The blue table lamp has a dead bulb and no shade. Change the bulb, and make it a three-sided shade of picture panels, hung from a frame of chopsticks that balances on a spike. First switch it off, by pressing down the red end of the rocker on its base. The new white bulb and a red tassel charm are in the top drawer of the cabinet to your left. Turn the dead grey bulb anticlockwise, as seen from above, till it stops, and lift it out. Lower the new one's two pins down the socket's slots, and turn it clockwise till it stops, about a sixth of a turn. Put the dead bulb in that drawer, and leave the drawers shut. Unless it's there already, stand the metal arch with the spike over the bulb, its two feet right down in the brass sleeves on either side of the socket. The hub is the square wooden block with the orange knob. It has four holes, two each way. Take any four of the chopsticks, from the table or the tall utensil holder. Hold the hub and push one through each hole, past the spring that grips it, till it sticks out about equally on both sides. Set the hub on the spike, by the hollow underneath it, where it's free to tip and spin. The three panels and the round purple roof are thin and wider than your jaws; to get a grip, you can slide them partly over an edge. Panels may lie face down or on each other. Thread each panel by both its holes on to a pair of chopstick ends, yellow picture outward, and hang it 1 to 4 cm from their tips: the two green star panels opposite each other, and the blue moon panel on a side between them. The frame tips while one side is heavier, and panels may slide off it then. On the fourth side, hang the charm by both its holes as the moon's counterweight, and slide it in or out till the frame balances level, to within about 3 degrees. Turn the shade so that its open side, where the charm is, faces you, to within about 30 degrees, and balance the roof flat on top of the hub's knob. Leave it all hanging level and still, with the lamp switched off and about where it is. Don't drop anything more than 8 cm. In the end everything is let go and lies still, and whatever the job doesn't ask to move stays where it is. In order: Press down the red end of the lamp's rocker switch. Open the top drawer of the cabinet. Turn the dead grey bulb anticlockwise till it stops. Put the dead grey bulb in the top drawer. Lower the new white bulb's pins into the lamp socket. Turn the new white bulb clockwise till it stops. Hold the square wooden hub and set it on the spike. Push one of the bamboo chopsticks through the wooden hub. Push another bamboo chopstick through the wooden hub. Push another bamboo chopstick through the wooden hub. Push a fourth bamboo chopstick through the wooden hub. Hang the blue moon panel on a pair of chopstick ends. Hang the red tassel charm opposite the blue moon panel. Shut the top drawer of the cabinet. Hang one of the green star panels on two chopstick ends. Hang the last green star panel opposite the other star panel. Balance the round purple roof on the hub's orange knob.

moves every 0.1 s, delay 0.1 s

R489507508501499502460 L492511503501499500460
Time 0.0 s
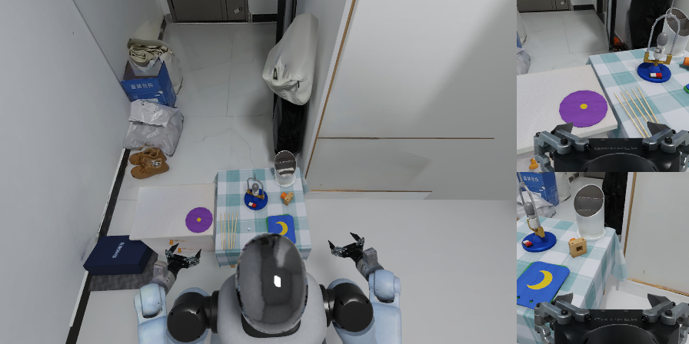C557 R584789356472561574594501534104e586750210 L426791346524559577597495474104e439750201

R478514516503498503460 L484523506502498500460
R473518519503497505460e514506510 L479530507502497499460e486499504
R483512511501499504460e519497505 L487520504502498499475e482493500
R483513511500499502460 L487522502501499499487
R477515516501499503460 L484526505501498499495
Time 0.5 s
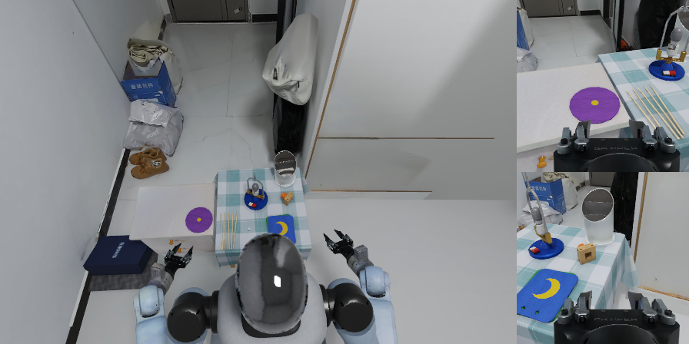C557 R575795363467557575593505537037e590752214 L419801348522555580597496477052e435751202

R471516520502498504464 L479531508502497499500
R483510512501499503477e513505510 L487519505e491502505
R483509513500500503491e515505512 L487521505501497500500e490501505
R478513516 L484525506501497500500
R470515520499499503500 L481532507502496499500
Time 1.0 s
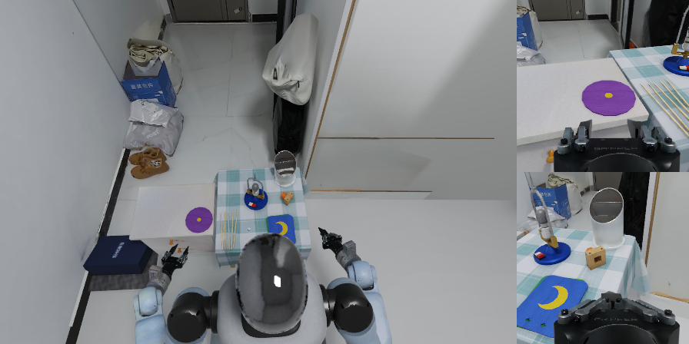C557 R563801371464554576592509538000e593758220 L410812352518553583598496482051e432753205

R481509513 L486519505
R482508513499501502500e505510515 L487520505501497500500
R477511517498501502500e505513519 L484524508502496500500e494508510
R468513520498500503500 L480531508502495499500e493511513
R481508513 L488521504
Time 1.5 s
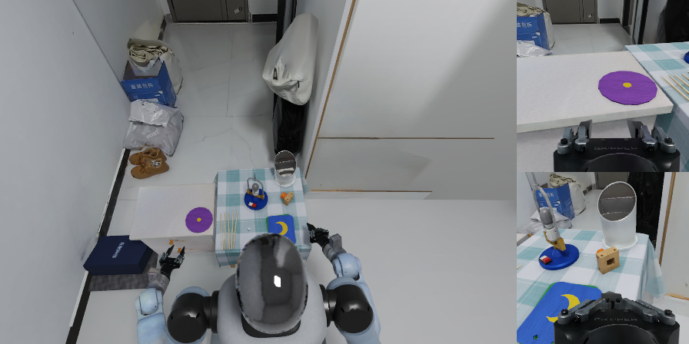C557 R551806379462555575592513537000e593765230 L402824355513549586599496487051e431759210

R480508512498501501500e502510517 L487520505501497500500
R477510516497501501500e503514523 L483523508502496501500
R468511519497500502500 L480531508501495500500
R481507512 L488520505501497499500
R479507512497501500500e501510521 L487520505501497500500
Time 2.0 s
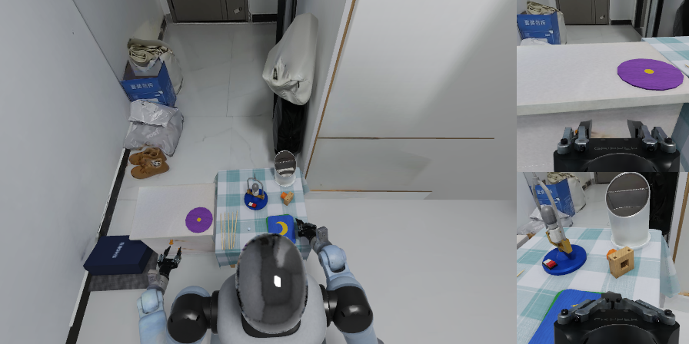C557 R540810385461556573592517535000e591773240 L394834358508547588600497493051e430764217

R476510516496501499500e500513529 L484524507502496500500e495510515
R467510519496500500500 L481531508502494500500e495512519
R480507512497501500500 L488521505500497500500
R478506511496500499500e527501537 L488520505500497500500
R475509514495501498500e538498553 L482523508502496500500
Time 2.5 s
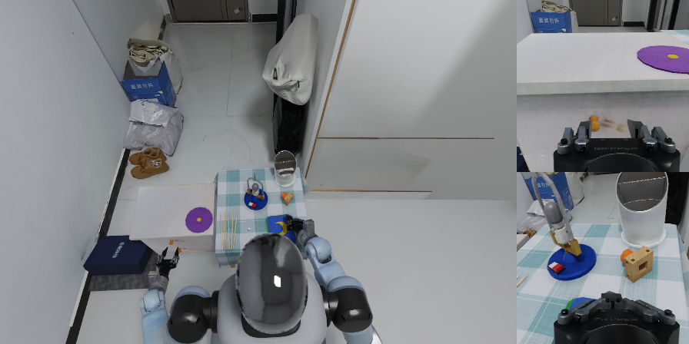C557 R529814391464562570593519531000e591778254 L387844360502545589600497500051e429769223

R468509518495500497500 L480530509502495500500
R479506511497499498500 L488521505500496500500
R479505512497499497500e510499542 L496509502
R475509514494500496500e510497557
R468507518494499495500
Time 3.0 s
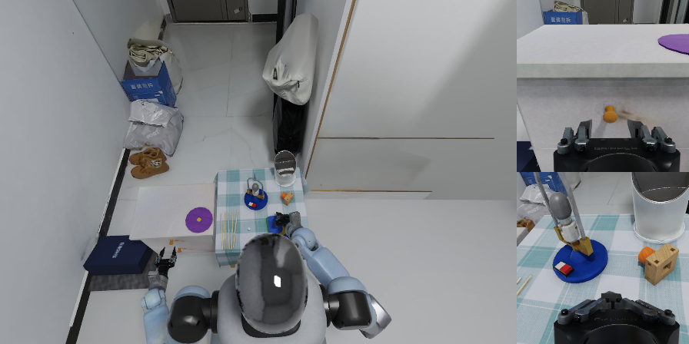C557 R515818397467569564594518529000e599778278 L382852363497543590600498505051e429772229

R481504512497500496500
R479504512497499496500e495496541
R474507514494499494500e494491556 Le495497499
R472504519495498493500 Le494497499
R481502514498499495500
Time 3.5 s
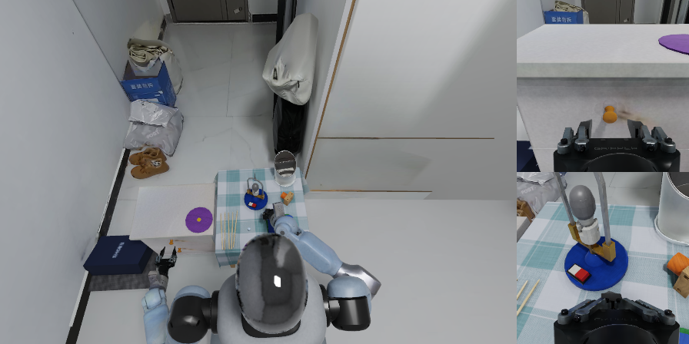C557 R503821404473577557595512529000e595776302 L382852363497543590600498505051e428772229

R485503510498499496500
R485504508497499495500e493488534
R485501510498498495500e492487535
R488501509498498496500
R491502506498499497500
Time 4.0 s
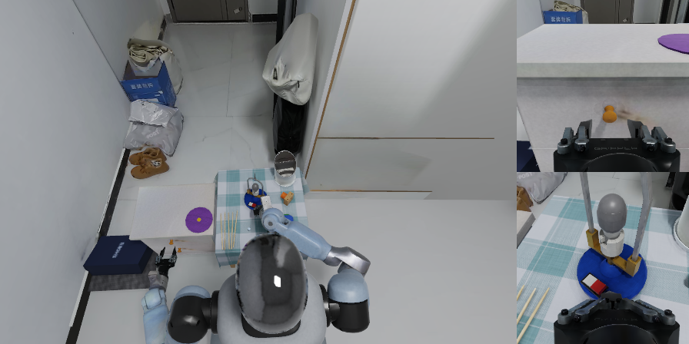C557 R495822407477581554595506530000e589772317 L382852363497544590600498505051e427772229

R492501505e497489521
R495501504499500498500e502485523
R498500506500499497500
R497501505500499497500
R495502503
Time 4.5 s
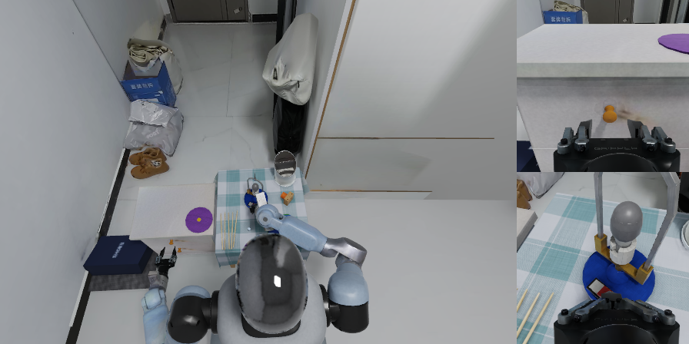C557 R492822409480583552595504531000e587768325 L382852363497544590600498505051e427772229

R494501503499500498500e501484521
R498501502e504483520
R503498505
R504501501
R502501500
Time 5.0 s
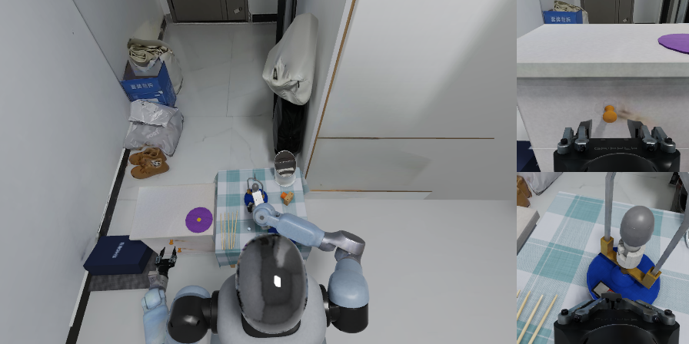C557 R490822410480583551595503531000e587765330 L382852363497544590600498505051e427772229

R502501501
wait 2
R502503501
R502505501
R502506501e508486511
R502506501e510482515
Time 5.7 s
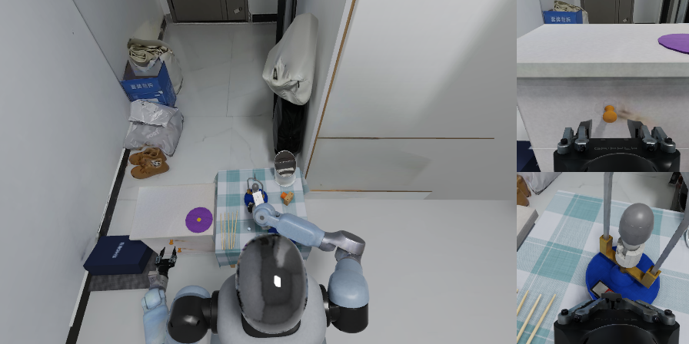C557 R490824409480584551595504531000e587763331 L382852363497544590600498505051e427772229

R504505503
R503505502500499500500
R502505501e506488509
R503505501e506485512
R503506501
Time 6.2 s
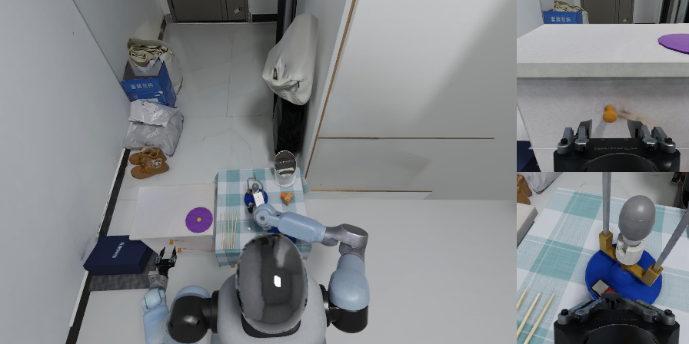C557 R490826410479583551595504532000e590758335 L382852363497544590600498505051e427772229

R503507500
R503508499
R503509499e502491508
R503510498e502489509
R500500500500500500500
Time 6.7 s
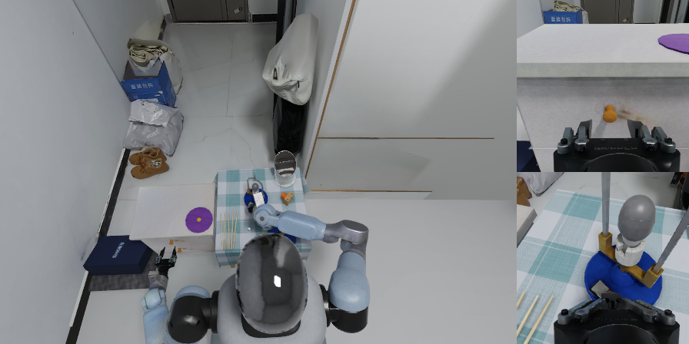C557 R490826411479583552595504532000e590755338 L382852363497544590600498505051e427772229

R500500500
hold
hold
R501495500 L500502506
R501491500 L500505511
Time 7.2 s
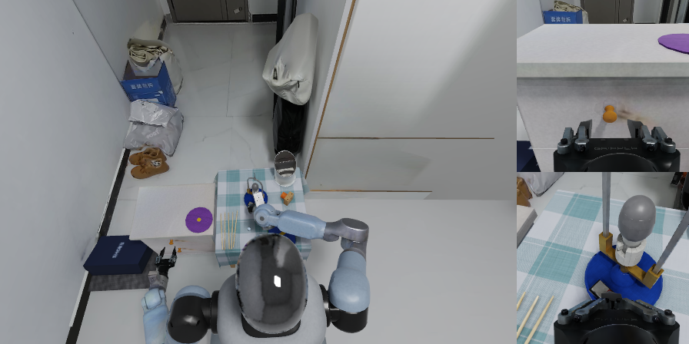C557 R490826411480583552595504531000e590753340 L382852363497544590600498505051e427772229

R499487500 L500504514
R499491500 L500502510
R499492500e503489508 L500502508
R501493501e504487509 L500503507
R501491502 L500502508500501499500
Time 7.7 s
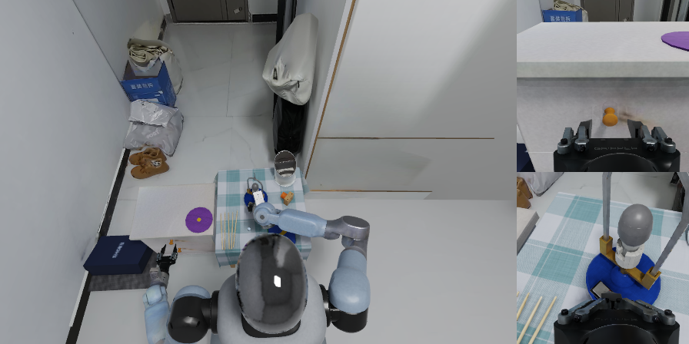C557 R490822411479583552595504531000e591751341 L382854367497544590600498505051e427774233

R500493500 L500502507
R499494499 L500502507
R500493500 L501502507
R500493501e503490506 L501501507
R500495501e502491506 L500500505
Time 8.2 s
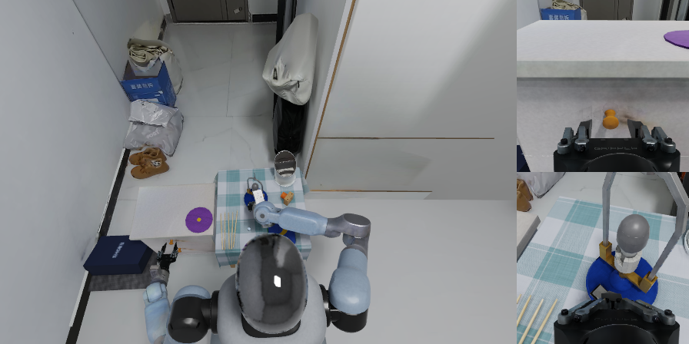C557 R490820411479583552595504531000e591748343 L381855370498544590600497504051e426774235

R500497501 L500500502
hold
hold
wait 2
L500500501500500500460
L501500501500500500460
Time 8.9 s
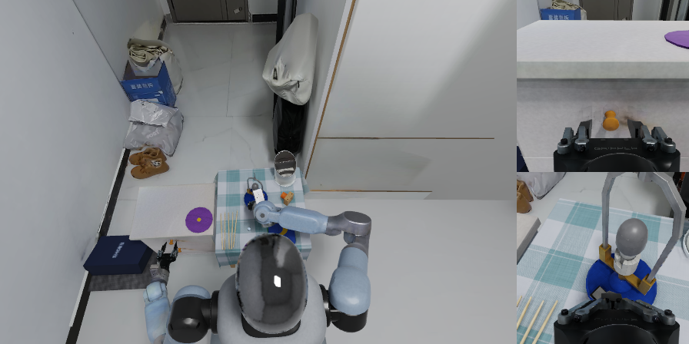C557 R490819411479583552595504532000e592747344 L381855370498544590600497504041e426775236

L501500501500500500460
L500500501500500500478
L499500501500500500478
L500500501500500500478
L500500501
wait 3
R514503498498493499540 L500500486
R528505495497487498540 L500501471
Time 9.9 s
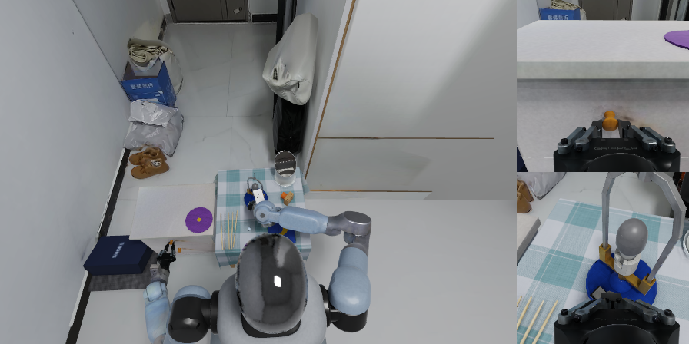C557 R490820410476584550593505536007e595745343 L382855370498544590600497504023e426774234

R530503499498491498540 L500501471
R524501500497491498526 L500501470
R525501500495487497513e522465505 L500501466
R527500505497491496506e517464508 L500501470
R528498510496492495500 L500501471
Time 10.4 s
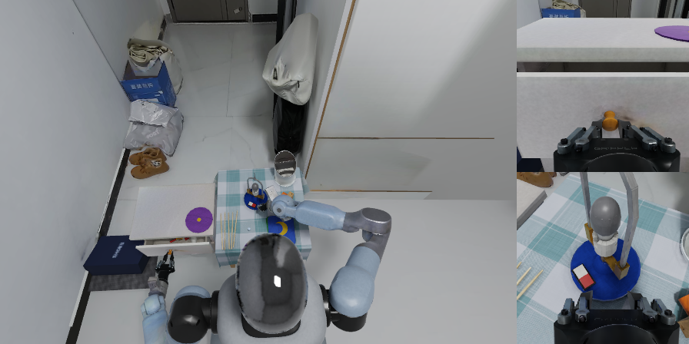C557 R505821410472587540585503553051e607733343 L383856355498544590600497503023e428770226

R528500508493489495500 L500501466
R528498514496493495500 L500501470
R526496514496494495500e499456516 L500501470
R525496511493490494500e489434525 L500501467
R526493519497493493500 L500501470
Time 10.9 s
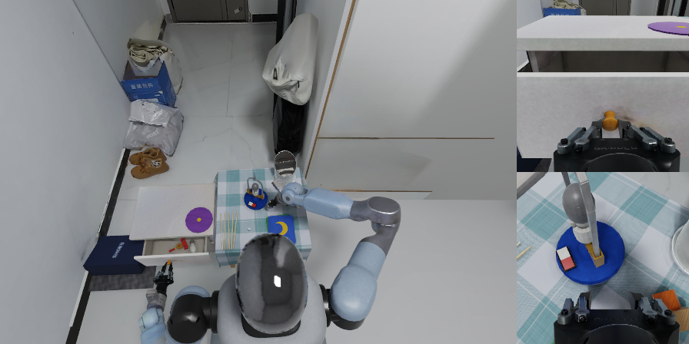C557 R515821412473593523574505567052e608716348 L383856340498543590600497503023e430765218

R525492519497494493500 L500501473
R520496510494493494500e477453517 L500501473e498487486
R523492517496494494500e474455515 L500501472e497486486
R517493514498496495500 L500501482
R515496511498497495500 L500500492
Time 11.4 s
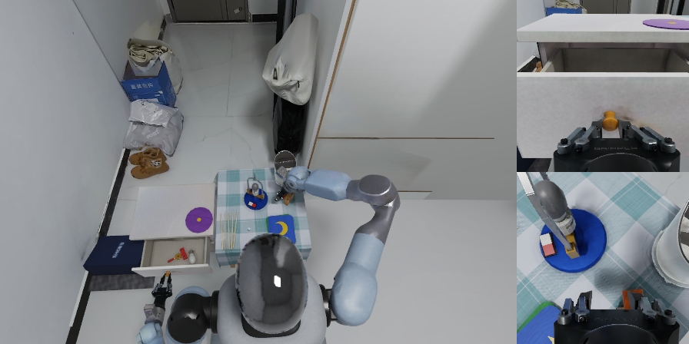C557 R524818418480597514567503574052e599695355 L384856329498544590600497504023e431761212

R511496508498497496500 L500500497
R512495510499497496500 L499500498
R511496508498497497500e482481506 L499500498
R508497507499498498500e481482506 L500500498e494496498
R508496509500498497500 L500500498e493495498
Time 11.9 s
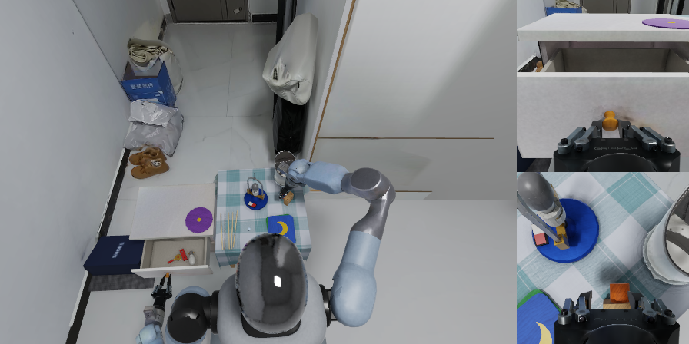C557 R529817420483598509563503578052e592688357 L384856329498544590600497504023e431760212

R507497506499498497500 L500500498
R506497506
R506497506499499498500e481484504
R504498504e477481504
R504496506
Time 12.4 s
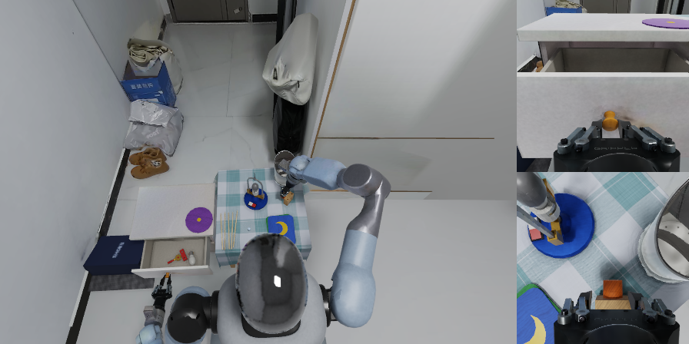C557 R530816421486599506561504580052e587683359 L384856329498544590600497504023e429759212

R504498504
R501499502
R500499502
R500499502
R500499502
R500499502
R500499502
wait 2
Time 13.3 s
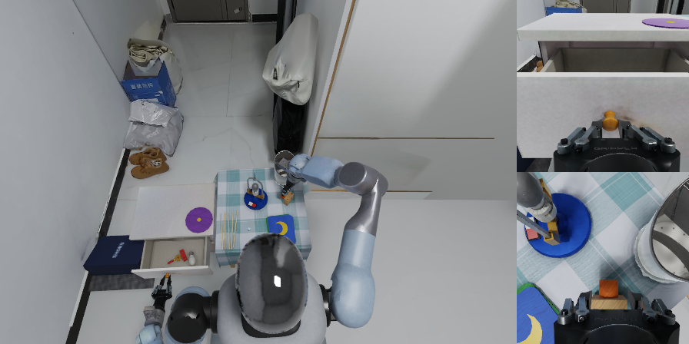C557 R532816422487599507561503579052e584681359 L384856328498544590600497504023e429759211

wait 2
R499505501 L500499498500500500521
R498510501 L500499496500500500521
R498514500 L500494487500500500519
R498514500e483501505 L501489481501500500507
R499512501e481498505 L507479487501501499500
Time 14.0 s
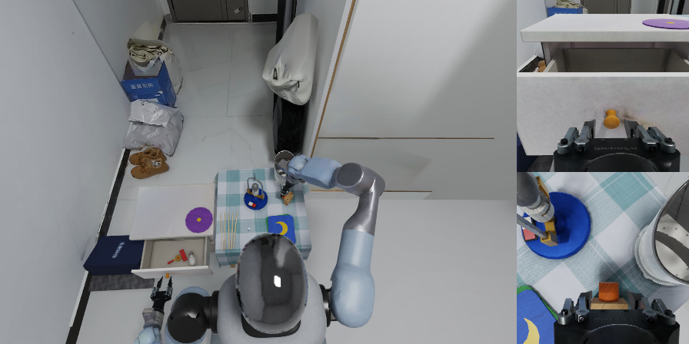C557 R530820422486599507561503579052e582683360 L383854324498544590600497504043e430756209

R502509501 L513470498501503497500
R502507502 L516462507503504497500
R499506499 L511475505502503498500
R499507499 L513477506502503498500
R499508500e490502502 L517472509502504497500
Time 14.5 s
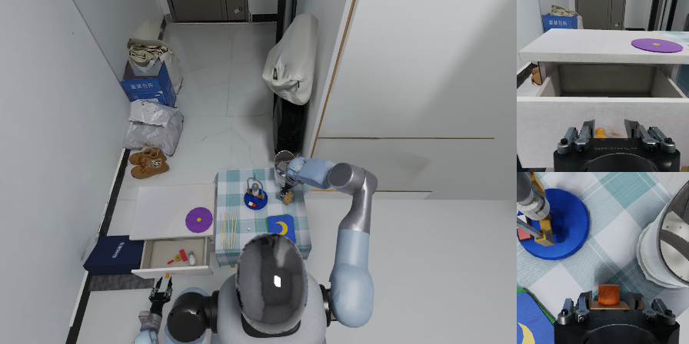C557 R530823423487599507561503579052e577684361 L389842324503542591600493500043e430749202

R499509500e489502503 L520466512502505496500e492482491
R500506499 L514477509501504497500e492487495
R500506500 L515479510501505498500
R499508500 L519476513502505497500
R499509500 L523470517503506496500
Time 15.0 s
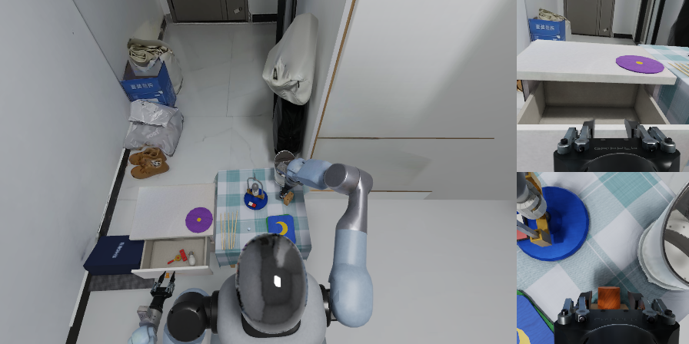C557 R530826423487599507561503579052e574685362 L396829329511539591599488493043e428743200

R500506500 L517480512502504497500
R500503499 L517482513501505498500
L521480517501506497500
L525474522502508496500
L517482514501505497500
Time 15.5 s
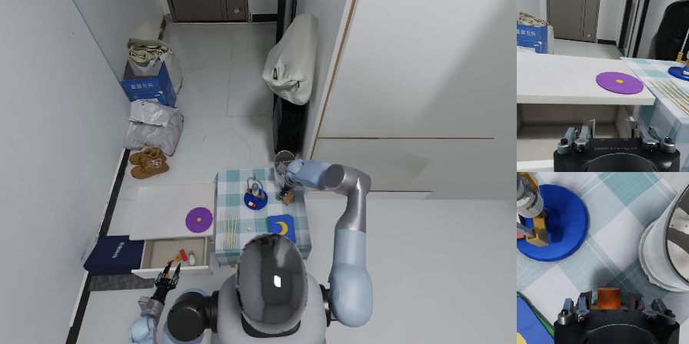C557 R530828423487599507561502579052e574686362 L406819337522536591597482484043e424741200

L517484515501505498500
L522484519501506498500
L527479525502508497500
Re495498501 L519485518502505498500
Re495498501 L519486518501505498500
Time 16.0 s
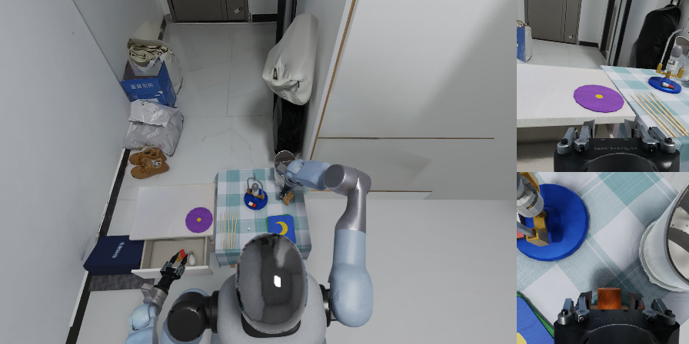C557 R529828423487599507561503579052e573686362 L414811345531534589595480475043e419741203

L524486521500507498500
L528480527502508498500
L519487518502505498500
L519489518501505499500
L523488522500507499500
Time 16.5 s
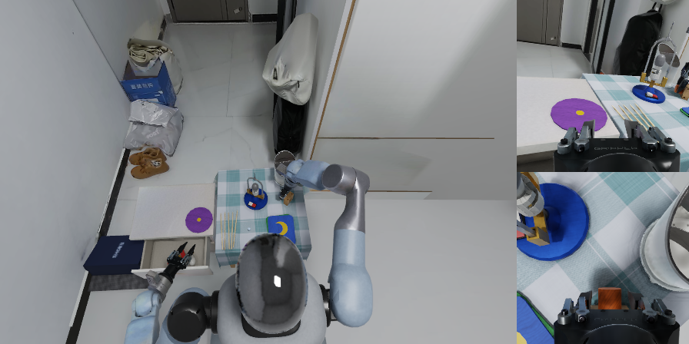C557 R530828423487599507561503579052e572686362 L423807354540534585591477467043e413744208

L528483528502508499500
L519488519502505499500e494512514
L519490518501505500500
L524489522500506500500
L529485527501508500500
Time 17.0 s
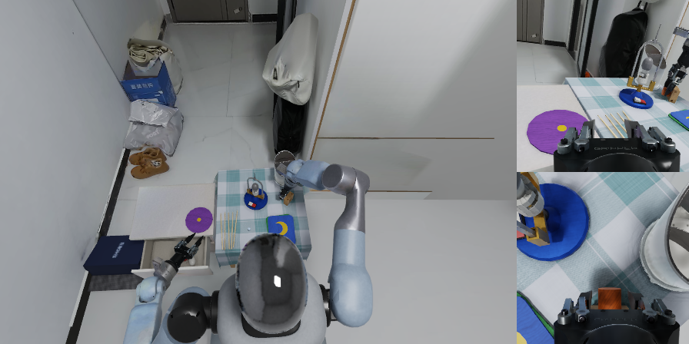C557 R530828423487599507561503579052e572686362 L433802365548534581587477457043e408749216

L520489518501506500500
L519490519501505500500
L524491522501505500500
L529487527501507501500
L521491518501505501500
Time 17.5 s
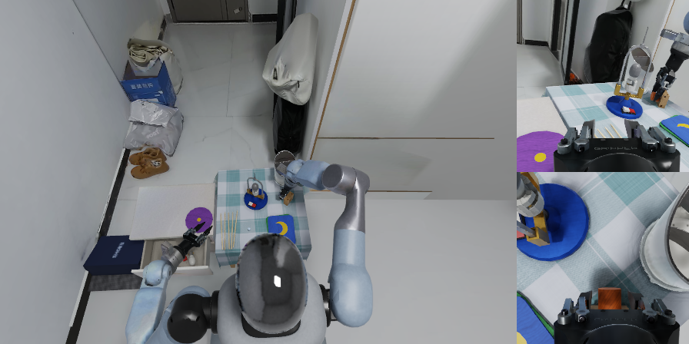C557 R530828423487599507561503579052e572686362 L444798375556534575583477449043e402754227

L520490519502504501500e498513521
L525493521500505502500
L529489526501506502500
L520491518501504501500
L520493518501504501500
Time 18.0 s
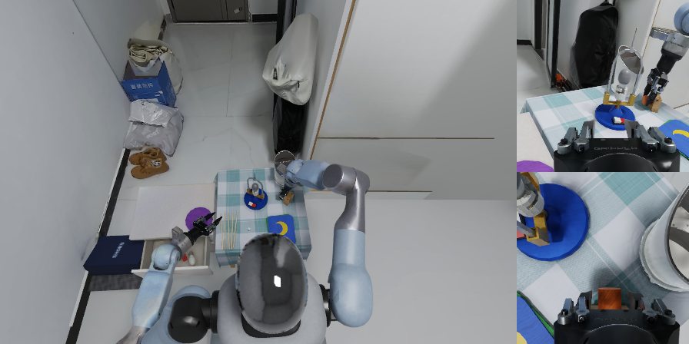C557 R530828423487599507561503579052e572686362 L454794385560535572580481443043e399759240

L524495521501504503500
L529492526501505503500
L521494517501504502500
L520494518501503502500
L525498521500503503500
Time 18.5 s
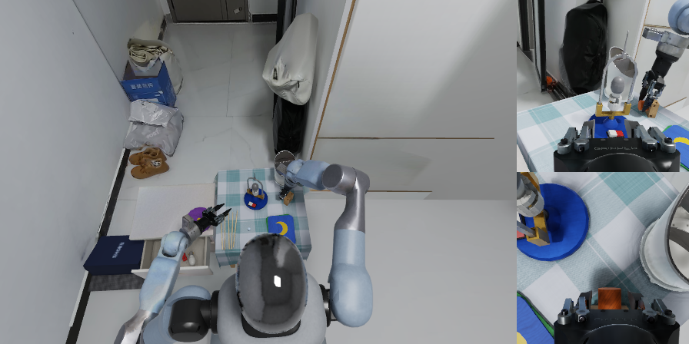C557 R530828423487599507561503579052e572686362 L464794394562539568577484438043e399764253

L531494526501504503500
L521495518501503502500
L521497518501502503500
L525500521501502504500e502503532
L531497523502503503500e503503536
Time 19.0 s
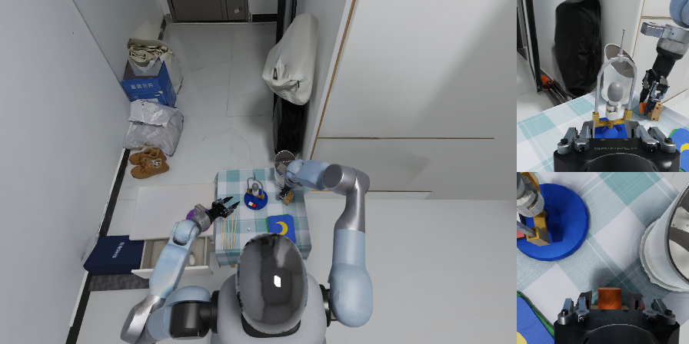C557 R530828423487599507561503579052e572686362 L476793404563542566575490435043e401768266

L521499516501502503500
L517500513500501503500
L516501513500501503500
L516500513e501499521
L513501510501501501500e498496518
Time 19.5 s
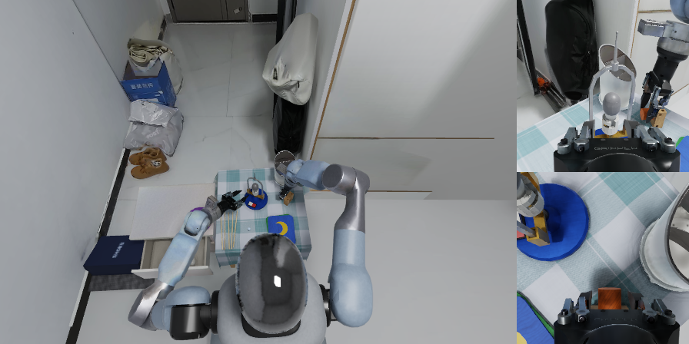C557 R530828423487599507561503579052e572686362 L484793412562545565574494434043e403770277

L510501508
L509500506501501502500
L508500506
L507499505e496495511
L506500505e494493511
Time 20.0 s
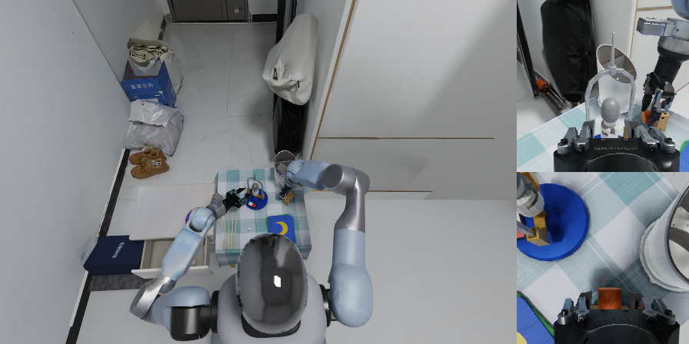C557 R530828423487599507561503579052e572686362 L488794414561545565574496433043e403769282

L505500505500501502500
L506500504
L504498503
L503499502
L502499501e496496504
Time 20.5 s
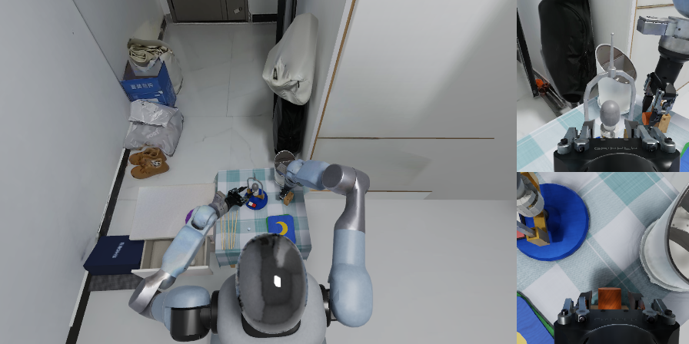C557 R530828423487599507561503579052e572686362 L489795416561547564574497433043e402767285

L502499501e496496504
hold
L501498501
L501498501
hold
hold
